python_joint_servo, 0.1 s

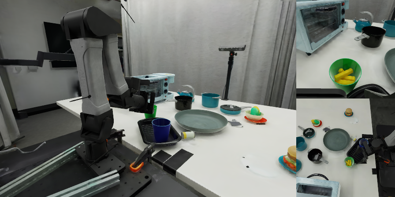R joints 19 89 12 60 -4 -1, 326 120 76, 88 36 -30, 38 -92 -1, 73. Camera -155 -383 327, 68 69 -26, 70 -71 -3
arm.servo_j([0.323, 1.551, 0.205, 1.041, -0.066, -0.014])
arm.gripper.move(0.073)

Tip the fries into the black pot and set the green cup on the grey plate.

arm.servo_j([0.330, 1.756, 0.240, 1.265, -0.063, -0.022])
